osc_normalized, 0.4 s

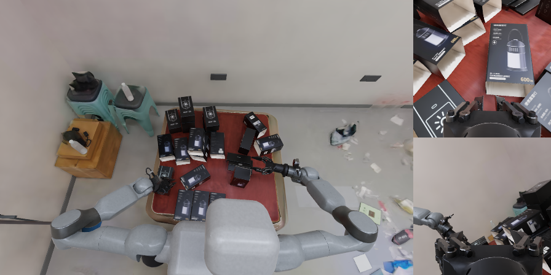R 440 -213 308, 21 97 -8, 87 -22 -45, 89. L 366 240 87, 39 -45 -80, -76 -65 0, 22. Camera 10 46 1368, 48 0 -88, 5 -100 2

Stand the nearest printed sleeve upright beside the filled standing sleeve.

[0.000, 0.000, 0.000, 0.000, 0.000, 0.000, -1.00, 0.024, -0.014, -0.009, 0.004, 0.014, -0.037, 0.50]
